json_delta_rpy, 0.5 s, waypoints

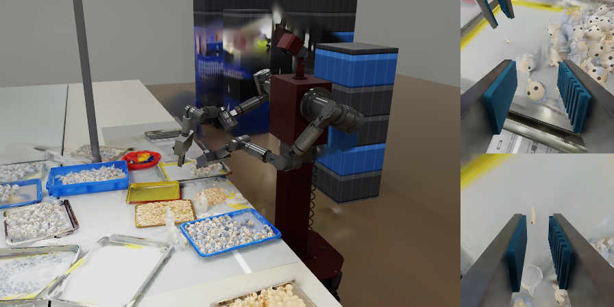R 512 -276 61, 12 -21 -97, -58 -81 11, 17. L 426 -189 69, 29 -77 -57, -95 -32 -5, 33. Camera 942 1681 839, -32 -88 -34, -94 34 0

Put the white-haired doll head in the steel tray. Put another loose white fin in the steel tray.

{"right": {"position": {"x": -0.4, "y": -0.2, "z": 1.5}}, "left": {"position": {"x": 48.7, "y": 169.0, "z": 18.2}, "rotation": {"roll": 10.4, "pitch": 9.5, "yaw": 10.1}, "grip": 0.44}}
